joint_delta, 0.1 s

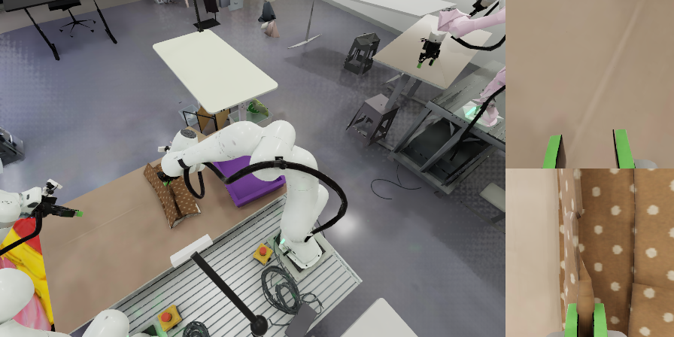R joints 18 15 16 -119 37 153 7, 540 -7 85, 14 49 -86, 1 -87 -49, 12. L joints 36 13 -30 -110 -25 114 73, 584 380 129, -4 -49 -87, -80 -50 32, 35. Camera -212 -10 1081, 47 -33 -82, -57 -82 0

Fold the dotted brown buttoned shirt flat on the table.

R453516550488649525360488 L500500500500500500500499
